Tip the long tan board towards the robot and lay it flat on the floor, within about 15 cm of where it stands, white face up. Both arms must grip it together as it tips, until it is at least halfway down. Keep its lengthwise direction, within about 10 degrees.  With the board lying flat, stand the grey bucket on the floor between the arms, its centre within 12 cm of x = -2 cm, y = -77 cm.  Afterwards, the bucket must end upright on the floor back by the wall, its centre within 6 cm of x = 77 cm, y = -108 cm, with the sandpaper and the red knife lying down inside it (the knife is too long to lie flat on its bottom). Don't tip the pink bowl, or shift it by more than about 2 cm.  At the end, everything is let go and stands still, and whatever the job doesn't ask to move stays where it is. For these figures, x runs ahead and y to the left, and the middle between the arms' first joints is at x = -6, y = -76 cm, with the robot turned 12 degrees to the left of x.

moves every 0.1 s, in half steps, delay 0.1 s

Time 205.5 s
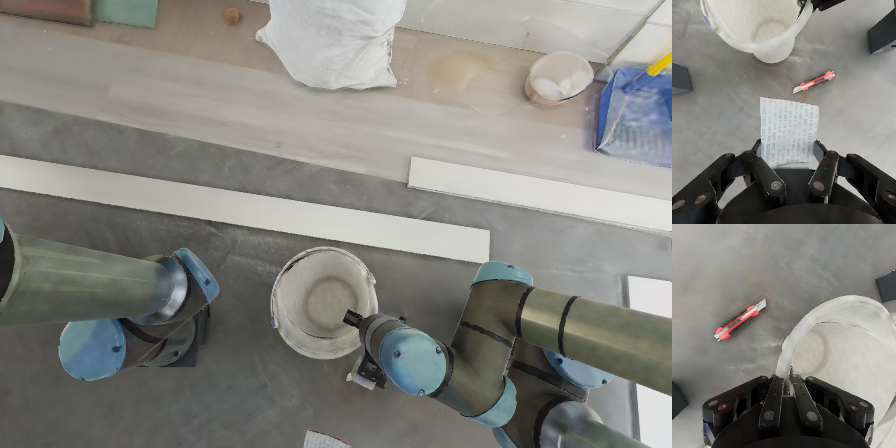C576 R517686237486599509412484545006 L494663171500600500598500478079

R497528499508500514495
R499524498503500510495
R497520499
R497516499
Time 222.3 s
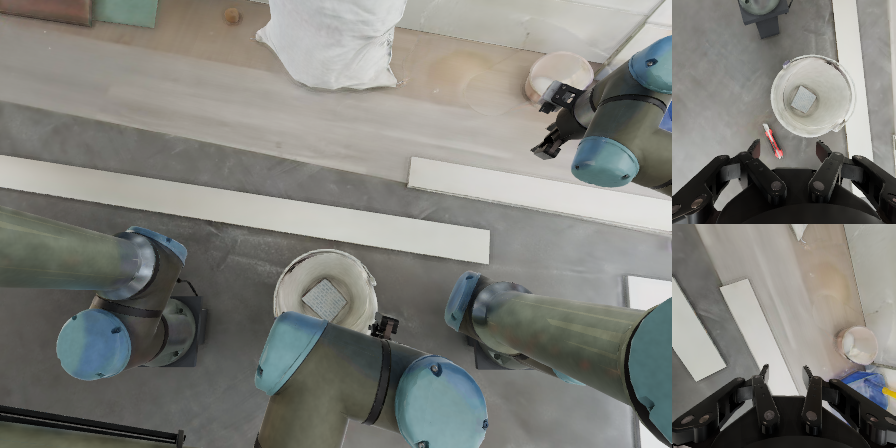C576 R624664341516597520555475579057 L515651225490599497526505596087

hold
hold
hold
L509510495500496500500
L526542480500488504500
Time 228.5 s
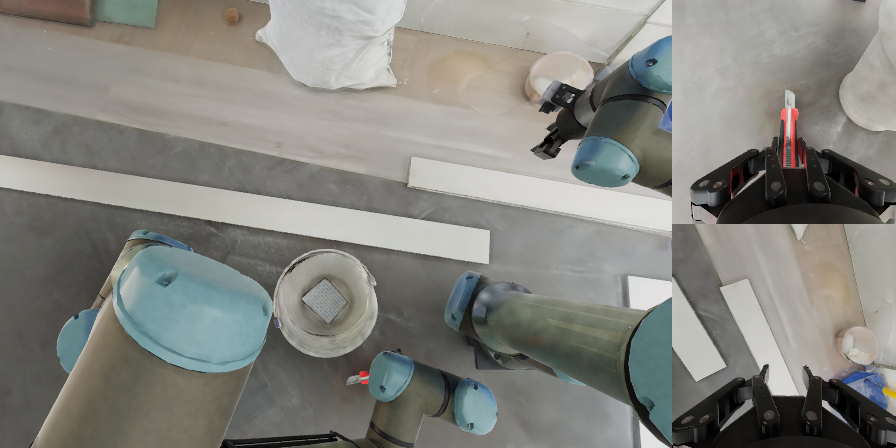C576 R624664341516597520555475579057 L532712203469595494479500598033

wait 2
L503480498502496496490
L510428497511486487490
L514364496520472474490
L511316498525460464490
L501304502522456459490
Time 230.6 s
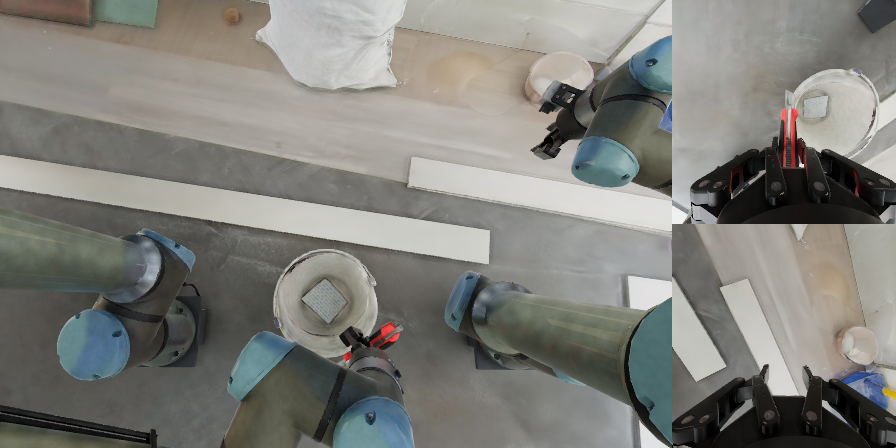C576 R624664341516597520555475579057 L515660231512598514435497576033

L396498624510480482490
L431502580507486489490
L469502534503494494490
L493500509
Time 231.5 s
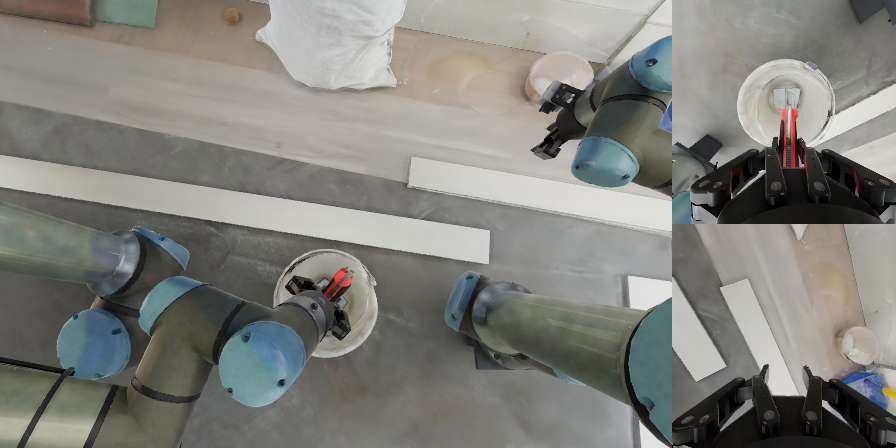C576 R624664341516597520555475579057 L498660252520596521426500567033

L500534500
L500534500
L500534500
L500534500
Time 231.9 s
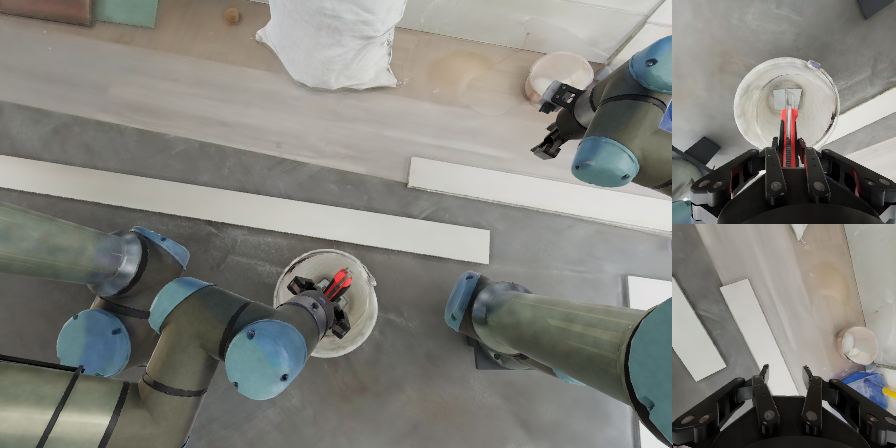C576 R624664341516597520555475579057 L498666252520596521426500567033

L500530500
L498530501
L498532501
L500534500
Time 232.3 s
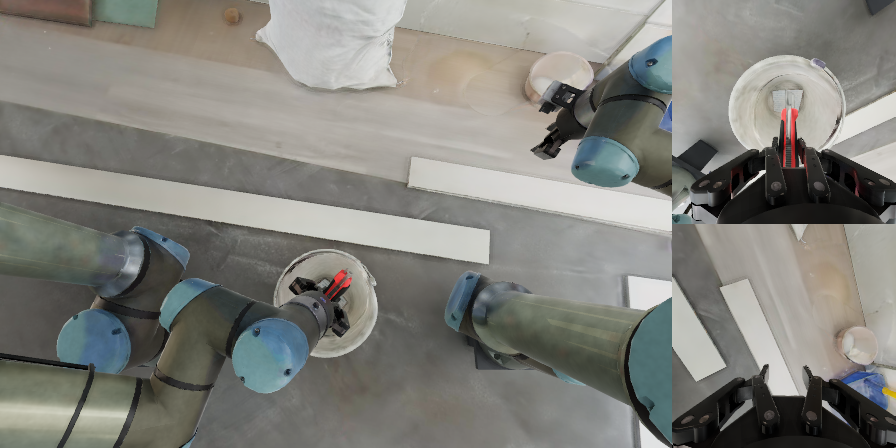C576 R624664341516597520555475579057 L498671252520596521426500567033

L500534500
L500534500
L498534501
L500534500
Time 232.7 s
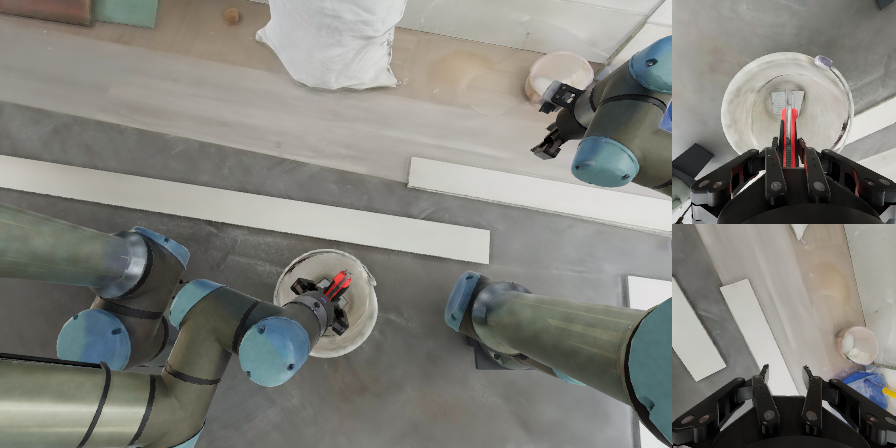C576 R624664341516597520555475579057 L498677252520596521426500567033

L500524500
L500524500
L500526500
L498534501
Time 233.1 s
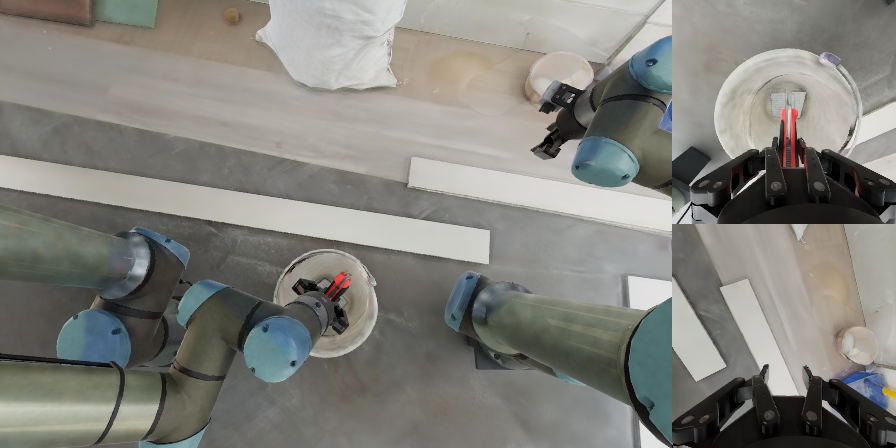C576 R624664341516597520555475579057 L498682252520596521426500567033

L498534501
L498534501
L500534500
L500534500
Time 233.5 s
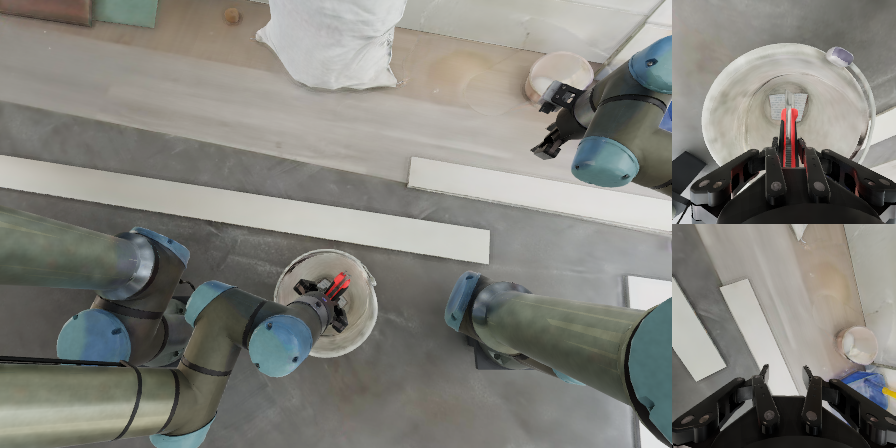C576 R624664341516597520555475579057 L498687252520596521426500567033

L500524500
L498524501
L500526500
L498534501
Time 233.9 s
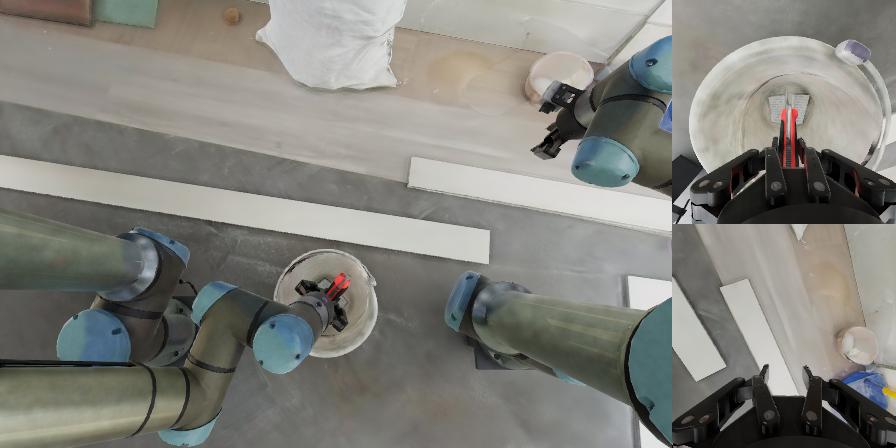C576 R624664341516597520555475579057 L498693252520596521426500567033

L500534500
L498534501
L500534500
L498534501
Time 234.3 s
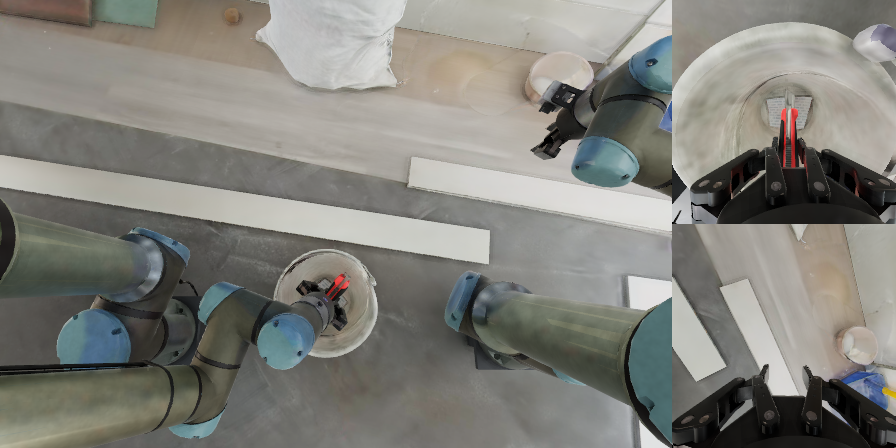C576 R624664341516597520555475579057 L498699252520596521426500567033

L500522500
L498518501
L500516500
L500516500
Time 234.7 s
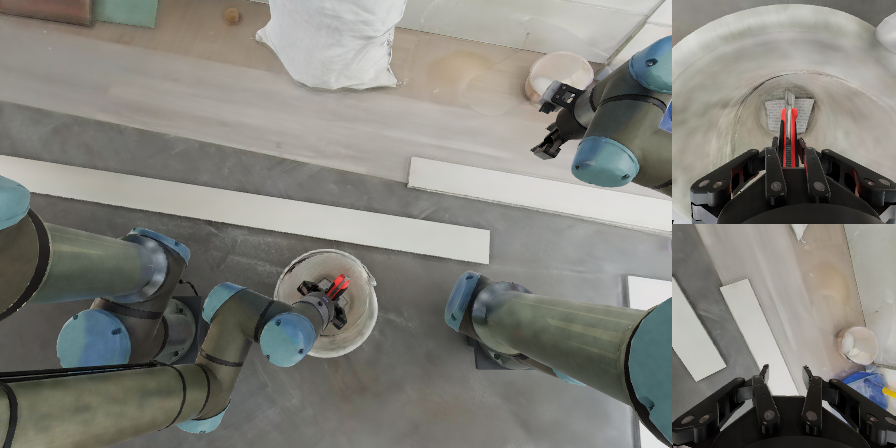C576 R624664341516597520555475579057 L498702252520596521426500567033

L500512500
L500506500
L498506501
L498504501500500500522
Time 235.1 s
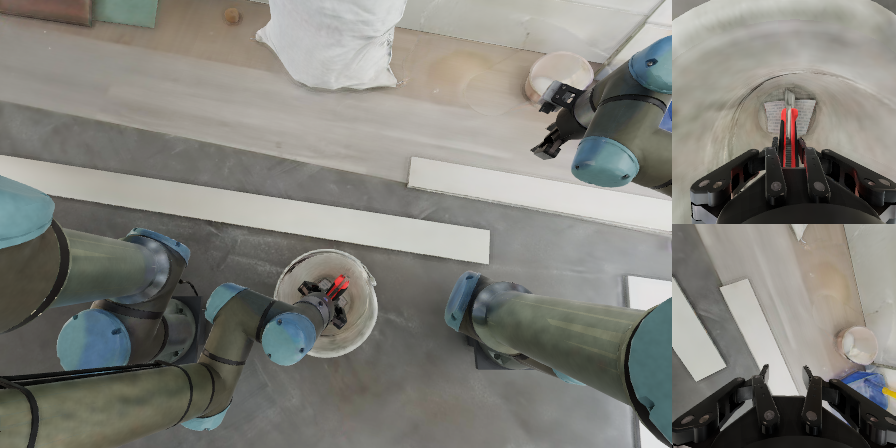C576 R624664341516597520555475579057 L498704252520596521426500567033

L498502501500500500522
L500500500500500500522
L500500500501500502517
hold
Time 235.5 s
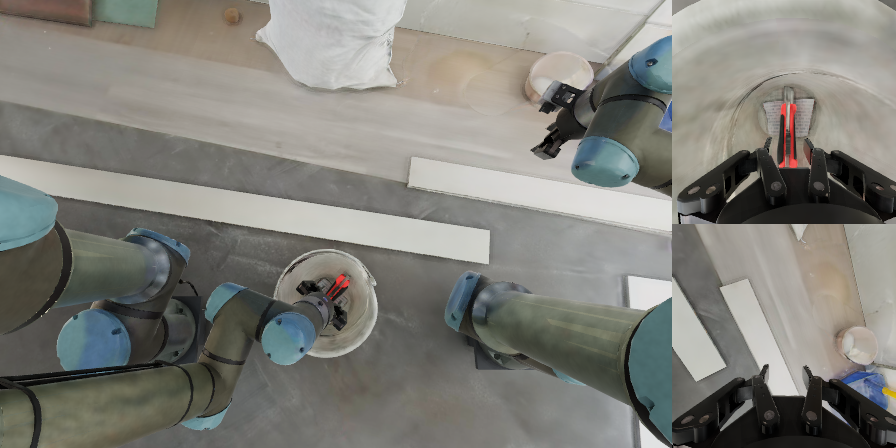C576 R624664341516597520555475579057 L498704252520596522426500567055

hold
L500486500497500502500
L500474500493500504500
L500466500492500507500
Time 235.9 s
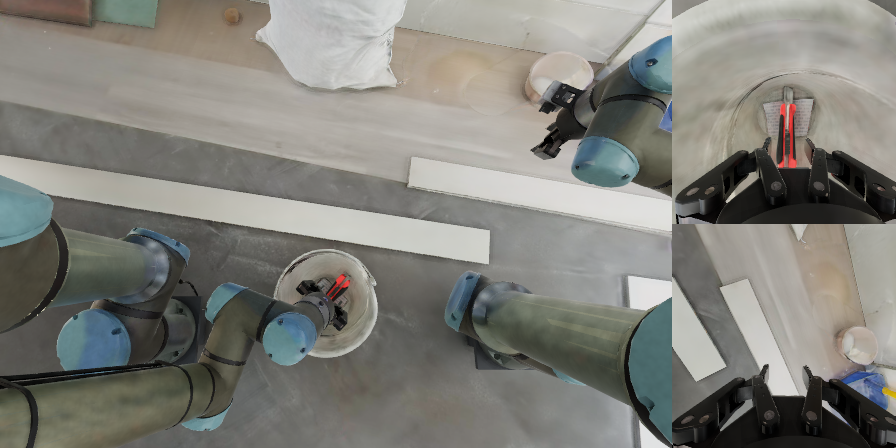C576 R624664341516597520555475579057 L498702252518596520426500567055

L499468498492500507500
L499468498494500506500
L500466500492500507500
L500472500494500506500
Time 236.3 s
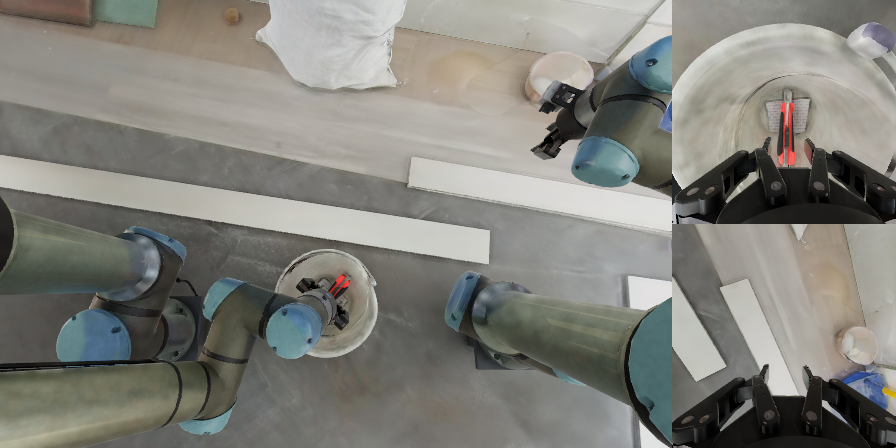C576 R624664341516597520555475579057 L497697252515597516426500567055

L500472500494500506500
L499472498494500506500
L502468499494500506500
L500468500492500507500
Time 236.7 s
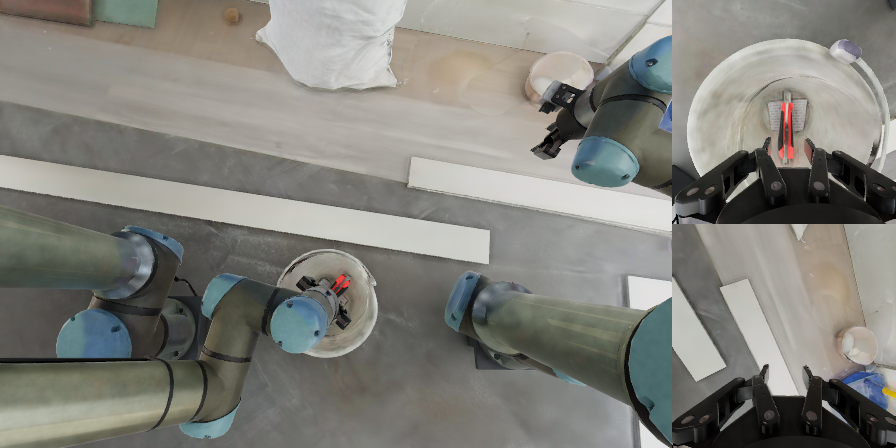C576 R624664341516597520555475579057 L497692251512599512426500567055

L500468500492500507500
L500466500492500507500
L499472498494500506500
L500472500494500506500
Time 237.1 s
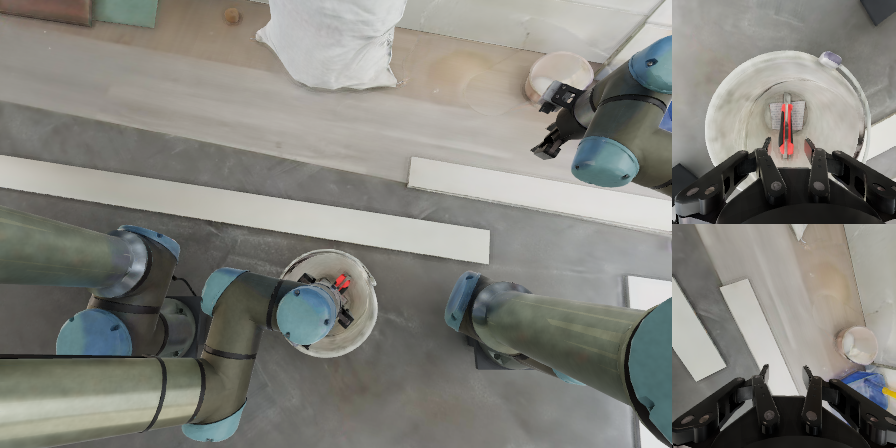C576 R624664341516597520555475579057 L498686251508599508426500567055

L500472500494500506500
L500466500494500506500
L497466499492500507500
L499466498493500509500
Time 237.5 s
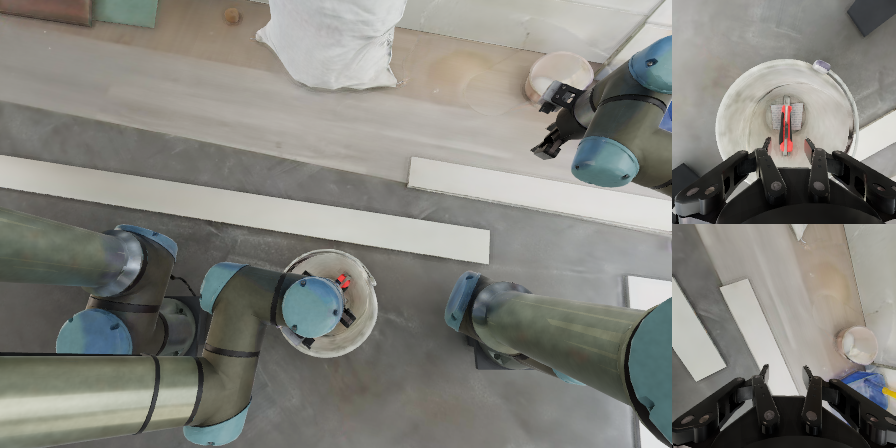C576 R624664341516597520555475579057 L497680251504600504426500567055

L500466500493500509500
L500472500494500506500
L498484501
L500496500
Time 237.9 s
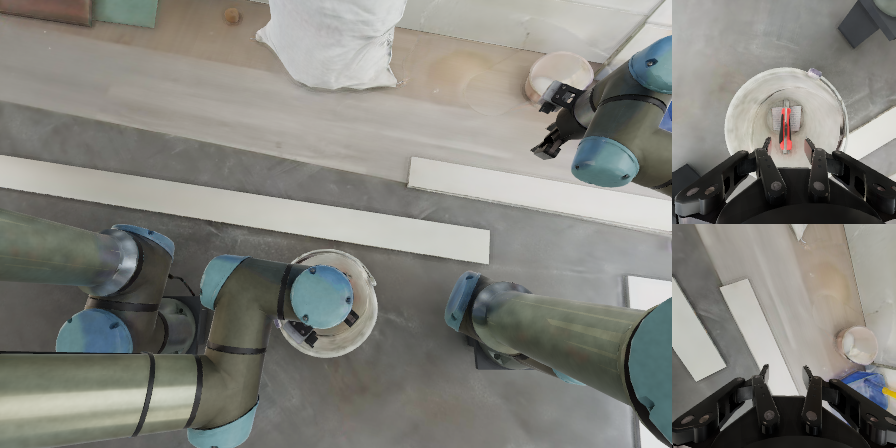C576 R624664341516597520555475579057 L497675251500600500426500567055

hold
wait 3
L504498484501504502500
L519490442500518500500
L539478382500534500500
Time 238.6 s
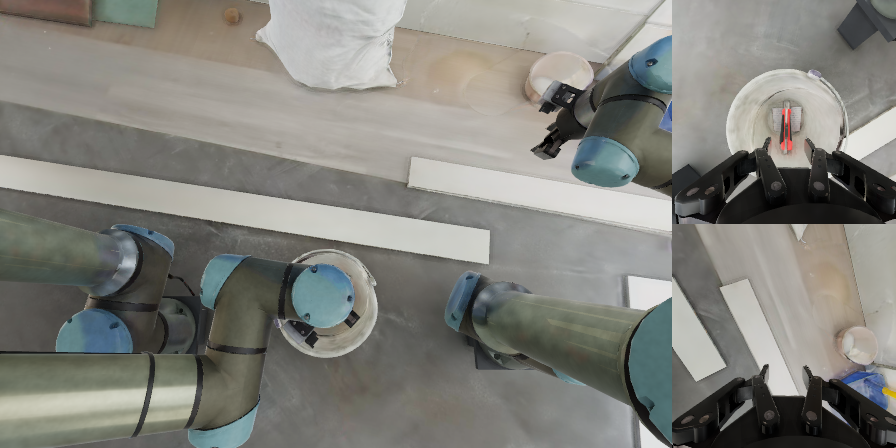C576 R624664341516597520555475579057 L498674248500600500428500569055

L546468327500550500500
L536460289500556500500
L516460275500560500500
L494462285500556500500
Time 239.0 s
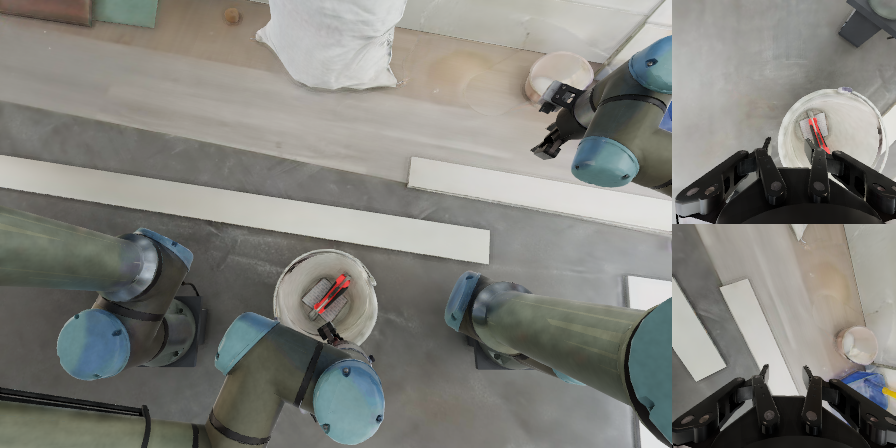C576 R624664341516597520555475579057 L505669219500600500451500587055

L482468320500546500500
L480478384500530500500
L490490448500514500500
L497500488
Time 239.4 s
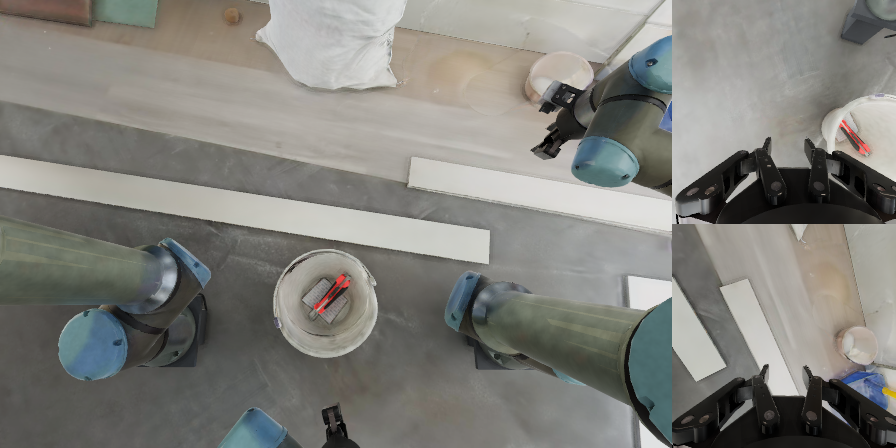C576 R624664341516597520555475579057 L503664190500600500475500597055

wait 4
R491500501
R464504502500502504500
R425508502499502510500
R381514498499502514500
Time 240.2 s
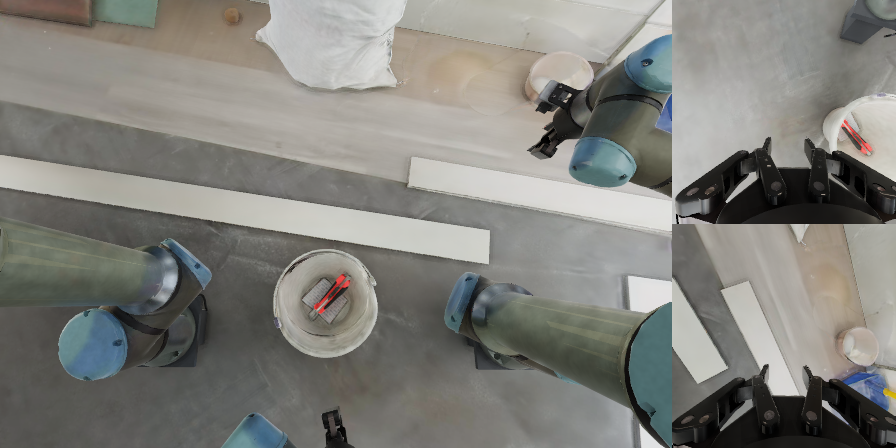C576 R619664342514597520556476579057 L503664189500600500476500597055

R345518489498500517500
R318520475495502519500
R300520455492502521500
R287520433489504520500
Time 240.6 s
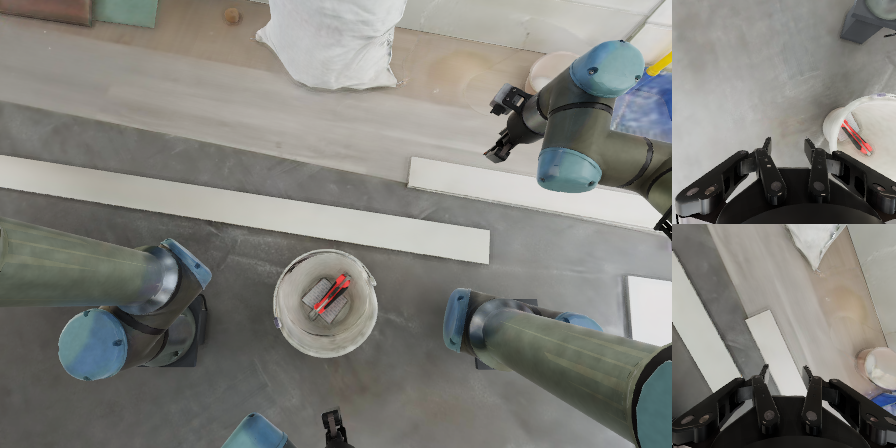C576 R593667339504598518559483579057 L503664189500600500476500597055

R282522410487504521500
R288522384483504519500
R301520362480504517500
R319518346478504513500
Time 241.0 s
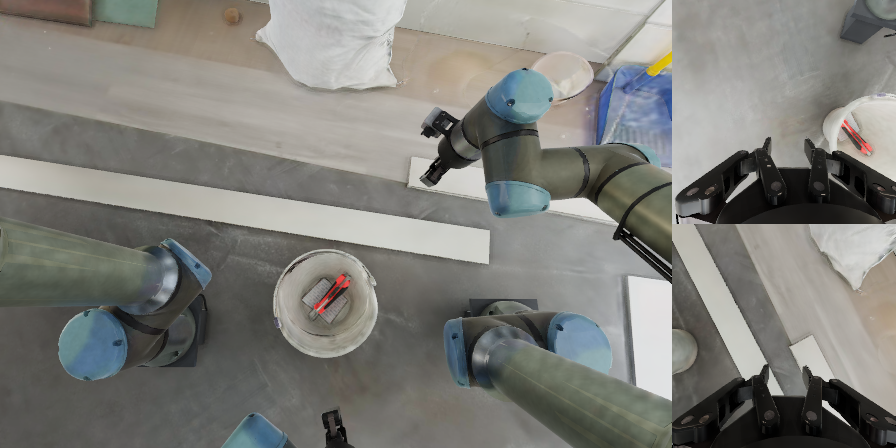C576 R554671322492599509562498578057 L503664189500600500476500597055

R342516338477506509500
R367514337478506506500
R392512341480504502500
R419510355481504499500
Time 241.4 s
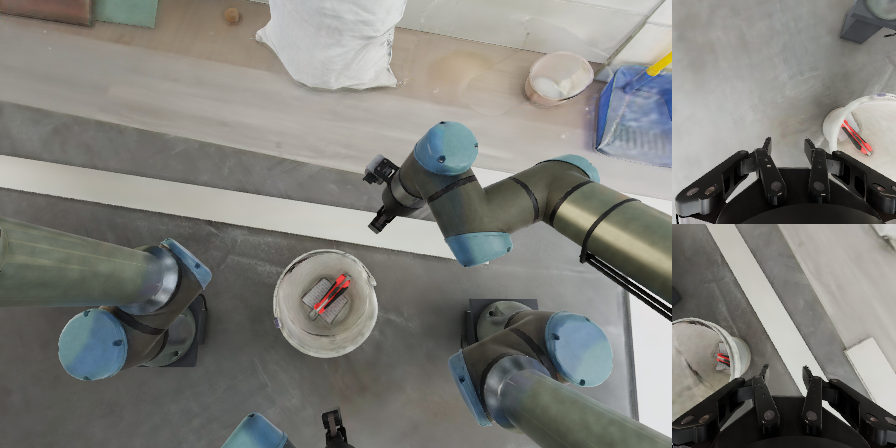C576 R524674290486599494565513575057 L503664189500600500476500597055

R440508375485502497500
R460506405487502498500
R477504441493502500500
R491502473
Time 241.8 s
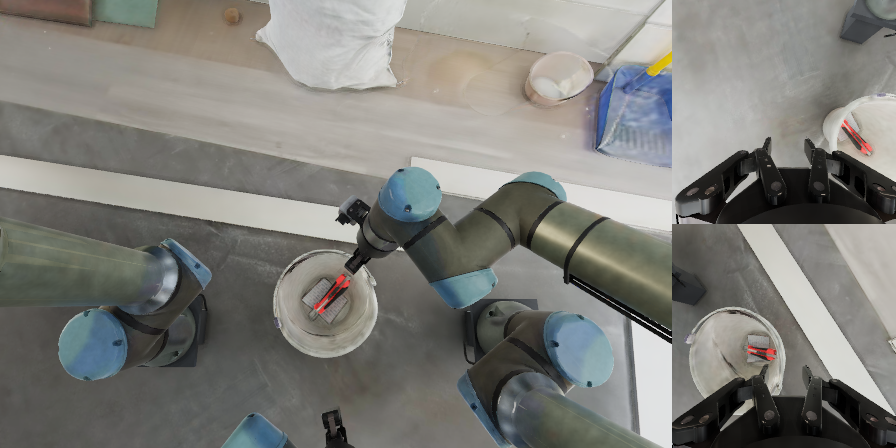C576 R515676271487598486566519573057 L503664189500600500476500597055

R498500492
hold
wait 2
R500510500
R500520500
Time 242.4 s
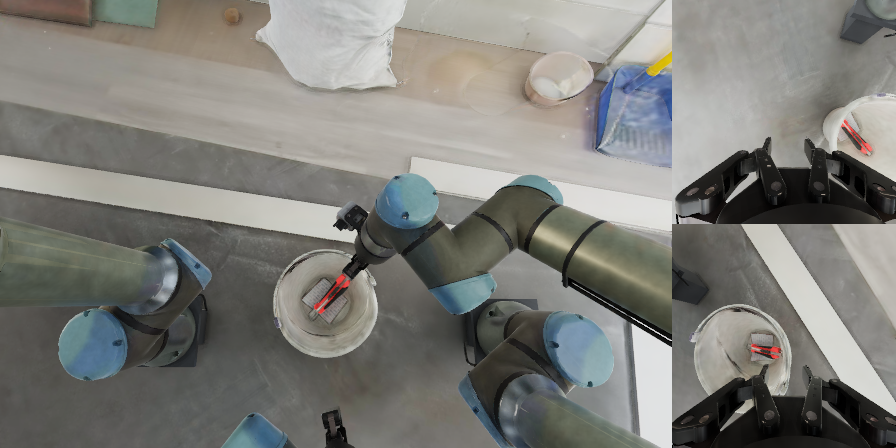C576 R515676270487598486566519572057 L503664189500600500476500597055

R498528501
R497528499
R497528499
R498528497
